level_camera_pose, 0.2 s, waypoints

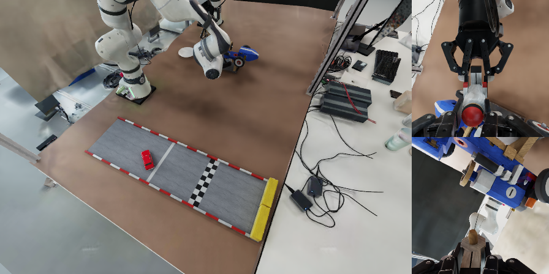R 66 602 1103, 12 6 99, -88 46 8, 32. L 41 552 1131, 43 83 -36, -88 48 6, 32. Camera 869, -1 83 56, 100 2 0
R516650526512506599412546508032 L510638533543583464412548506032

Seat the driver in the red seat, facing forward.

R516651526513507599412546508000 L510638532543583464412548506000
